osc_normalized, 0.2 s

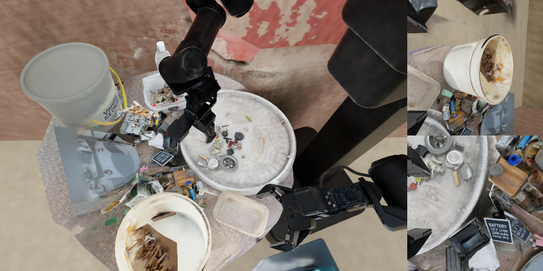R 387 -130 88, 6 -3 -100, 53 -84 6, 80. L 350 210 179, 79 -17 -59, -18 -98 4, 107. Camera 518 268 780, -18 -48 -86, -94 35 0

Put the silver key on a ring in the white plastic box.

[-0.023, 0.160, -0.047, 0.015, -0.026, -0.095, -0.51, 0.000, 0.000, 0.000, 0.000, 0.000, 0.000, -1.00]
